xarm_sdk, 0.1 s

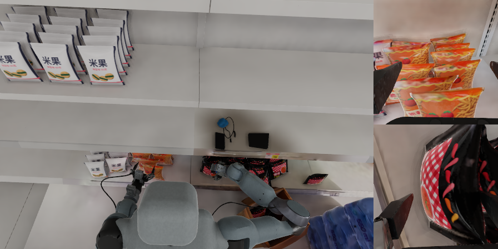R 456 -237 214, 36 28 -89, 92 -24 29, 82. L 413 199 385, 95 -17 -27, -18 -98 1, 101. Camera -82 -36 1602, 55 0 -84, 4 -100 2
right.set_servo_cartesian([456.5, -237.0, 213.9, 161.8, -20.3, 81.7])
right.set_gripper_position(690)
left.set_servo_cartesian([413.3, 199.1, 385.0, 178.3, -74.6, -8.7])
left.set_gripper_position(850)

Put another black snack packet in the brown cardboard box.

right.set_servo_cartesian([444.6, -232.1, 203.6, 163.5, -20.5, 81.2])
right.set_gripper_position(688)
